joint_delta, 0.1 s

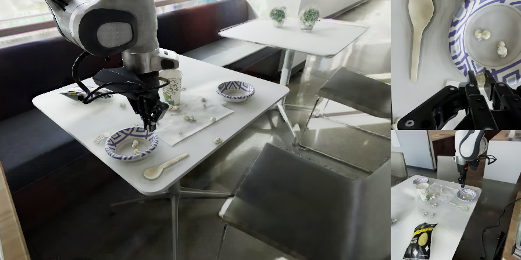R joints -6 14 6 -141 -1 154 -14, 480 3 79, -1 1 -100, -25 97 1, 16. Camera 218 -531 473, 51 64 -58, 78 -63 -2

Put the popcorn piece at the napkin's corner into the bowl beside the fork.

R511438511377497566528495
